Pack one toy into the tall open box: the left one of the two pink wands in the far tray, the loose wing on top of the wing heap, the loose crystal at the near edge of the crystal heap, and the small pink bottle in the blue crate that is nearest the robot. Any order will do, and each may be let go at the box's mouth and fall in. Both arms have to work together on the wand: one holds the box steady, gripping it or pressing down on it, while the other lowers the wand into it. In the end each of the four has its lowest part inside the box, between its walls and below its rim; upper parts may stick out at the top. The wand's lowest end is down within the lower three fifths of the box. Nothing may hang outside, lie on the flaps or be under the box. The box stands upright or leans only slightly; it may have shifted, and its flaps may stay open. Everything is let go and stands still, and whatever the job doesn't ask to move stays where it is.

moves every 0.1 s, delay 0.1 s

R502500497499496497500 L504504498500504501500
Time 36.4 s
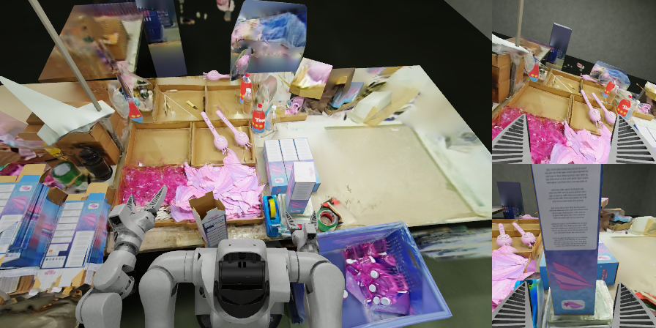C555 R571775375502535594600499499118e548712218 L420712366496535594594471515119e447716217

R505501494498493493500 L508509497501508502500
R503501494498494494500 L507507497501507501500
R502500494498493495500 L508505497502507501500
R503500493498492494500 L509508496501509502500
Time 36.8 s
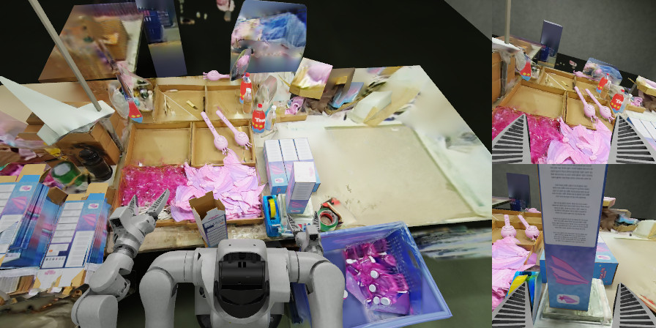C555 R574775373497538592599490508118e551711218 L423716365504534594596472506119e443724220

R502500495499494495500 L508506497501507502500
R503501494498493494500 L507506497502507502500
R504501492498491493500 L508509497502508502500
R502501494498493495500 L507506498501507501500e496514509
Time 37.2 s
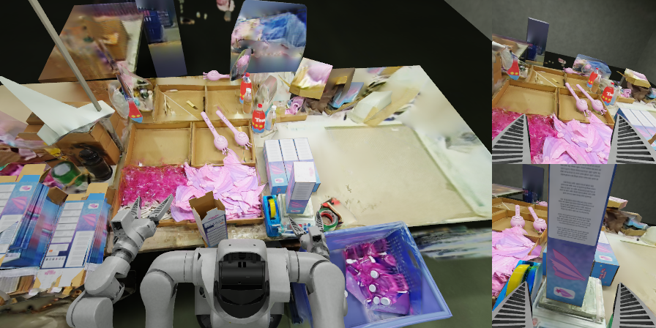C555 R576775370490541591596480519118e556710217 L427720363514533593597475495119e438734225

R503501493498492493500 L507505498501506501500e499509506
R505502490497490491500e505503500 L508508496501507501500
R506502489497488490500e505505501 L508508497501507501500
R510501490497488489500 L506504498501505501500
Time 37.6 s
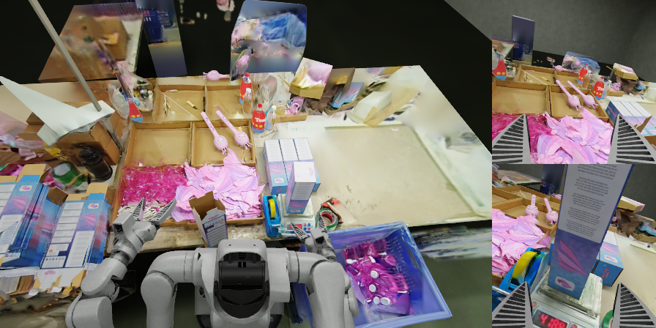C555 R578776366483546587590470533118e561710217 L429722362522533592596477485119e437740229

R509501490497488489500 L505505498500504501500e505501500
R506501490497488489500e510507501 L506507498500504501500e506501500
R506502489497488489500e507510502 L506505498500504501500
R509501490497488489500 L506504498501505501500
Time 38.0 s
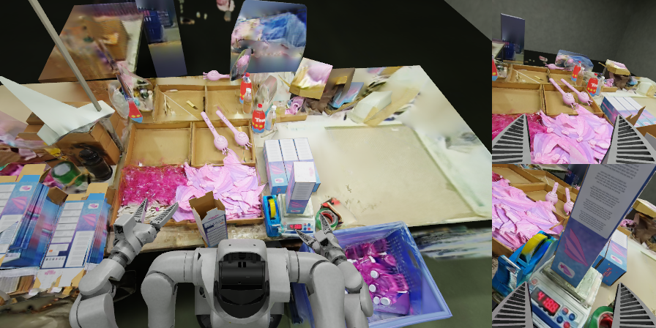C555 R582777362477554581576458549118e566711217 L431724361527533591596479480119e438742231

R509501490497488489500 L506506498501505501500
R506501490497487489500e513509503 L507506498500505501500e506502501
R506502489497487489500e511512504 L507507498500504501500e507498497
R509501491498488489500 L506506498500504501500
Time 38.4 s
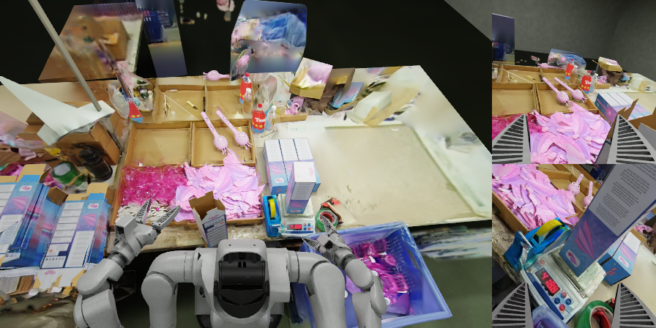C555 R586777357472561574559450564118e572713218 L433727360532533589594481473119e438744232

R509501491497488488500 L507507497500506501500
R508502490497487488500 L507507497501507502500e510489490
R507503489497487489500e514509505 L510508497502507502500e515482484
R507503488496488489500e511512506 L509512495500507502500
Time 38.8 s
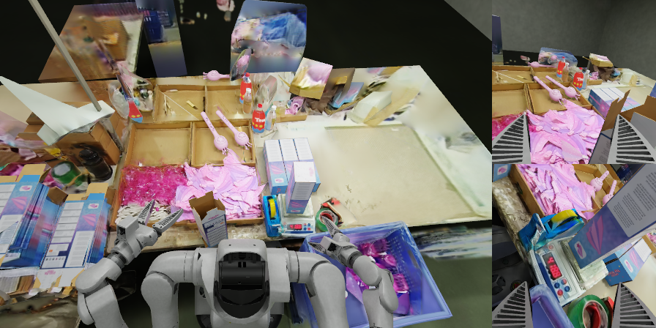C555 R590778353471569566538445575118e579714219 L436730359539532586592483464119e440742230

R505500496499493493500 L506508496499505501500
R504500496499493494500 L506507496500505501500e503480487
R507502492497491491500 L507509496501506502500e503476484
R506502493498492492500 L504509495500505502500
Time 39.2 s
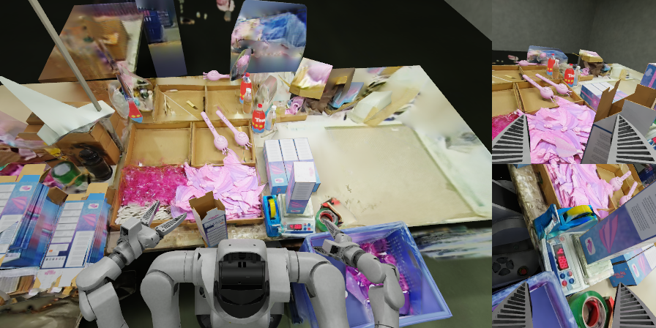C555 R592778350472574561523444579118e582716221 L440733358546533582589485456119e442737226

R505502492498492493500e510502504 L505509495499505502500
R507502490497490491500e512501504 L507510495500507502500e494480490
R506501494498492493500 L506507496500506501500e494474487
R506502494498492493500 L504509495499505502500
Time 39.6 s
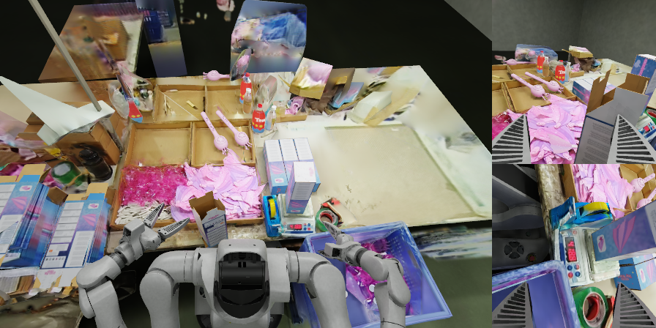C555 R594778347473579555508445583118e587715222 L443737356552534578585486449119e441731223

R508502491497490491500 L506511495500506502500
R505502492497492492500 L505508496500505501500e492480493
R505502492498493493500 L505508496500505501500e489473490
R506502492498491492500 L507512494500507502500
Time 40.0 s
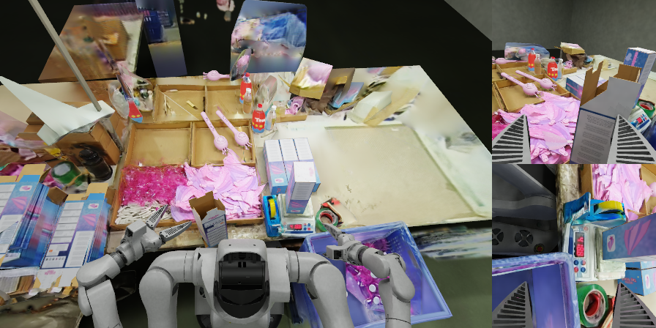C555 R597778345476583550493447584118e591714223 L446740355558535574581488443119e438725221

R505502493498493494500 L505510495500506502500
R504502494498494495500 L505507496500505502500e487478495
R505502493498494494500 L506509495500506502500e485472494
R505502494498495495500e507491501 L506509494499505502500
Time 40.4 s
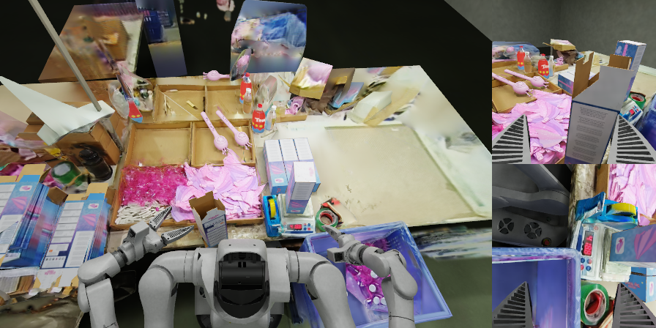C555 R599779343478586546481450584118e593712224 L448744353563536569576490436119e433719219

R504501495498495495500e507491501 L504509495499505502500
R504501495498495495500 L505508496500505501500e485479499
R503501496499496496500 L504506497500504501500e484473498
R503501496499496496500 L504507495499504501500
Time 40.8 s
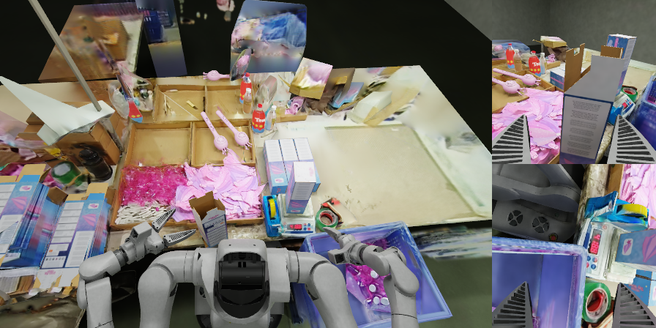C555 R600779341480588543473453584118e596710225 L450747351566537565572492431119e428712219

R503501495498496496500 L504506496500504501500
R502501496498496497500 L503505498e488477501
R502502496499496497500 L503504498500502501500e485470501
R503502496499496496500 L503505495499503501500
